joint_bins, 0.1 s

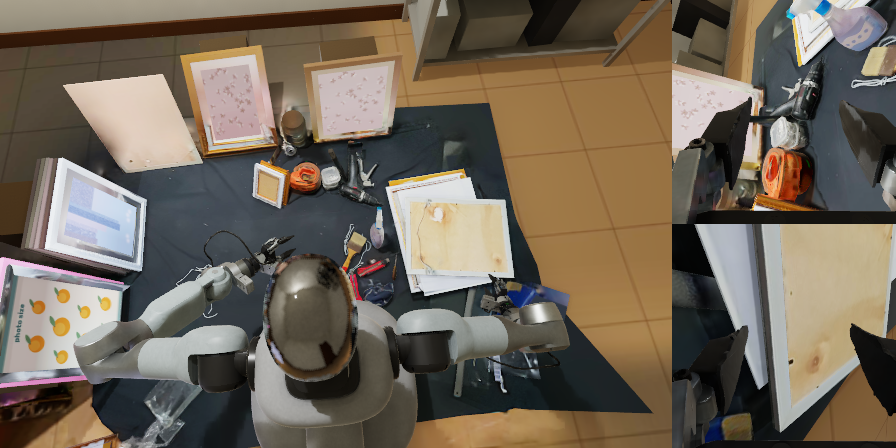R joints -55 22 -65 50 6 26 49, 211 -637 110, 74 4 -67, 66 -15 73, 64. L joints 46 -20 34 -106 21 -18 -10, 370 106 328, 50 -79 -36, -57 1 -82, 55. Camera -5 -39 1605, 32 -1 -95, -8 -100 -2

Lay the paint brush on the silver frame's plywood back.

128 128 128 128 128 128 128 179 130 132 127 129 126 126 125 153
